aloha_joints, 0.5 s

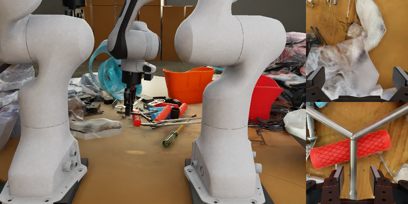R joints 14 19 17 -139 3 157 79, 404 51 50, -7 9 -99, -99 10 8, 34. L joints -1 -41 0 -153 0 113 45, 334 216 323, 2 1 -100, -100 2 -2, 85. Camera -678 -49 408, 96 1 -29, 1 -100 0
[-0.010, -0.721, -0.001, -2.678, 0.007, 1.977, 0.788, 1.00, 0.246, 0.324, 0.299, -2.433, 0.048, 2.733, 1.377, 0.40]

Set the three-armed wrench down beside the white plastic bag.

[-0.010, -0.721, -0.001, -2.678, 0.007, 1.977, 0.788, 1.00, 0.259, 0.330, 0.280, -2.428, 0.049, 2.736, 1.379, 0.00]
